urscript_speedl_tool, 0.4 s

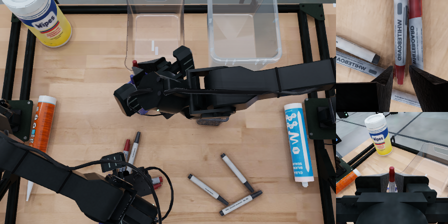R -67 554 225, -62 53 58, 75 18 63, 11. L -119 748 -50, 2 100 0, 26 0 -97, 22. Camera 773, 0 98 22, 100 0 0

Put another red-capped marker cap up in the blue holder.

speedl(in_tool([-0.132, 0.029, 0.086, 0.00, 0.00, 0.00]), a=5) # right
rq_move(255) # right
speedl(in_tool([-0.001, 0.000, 0.013, 0.01, -0.01, -0.01]), a=5) # left
rq_move(255) # left
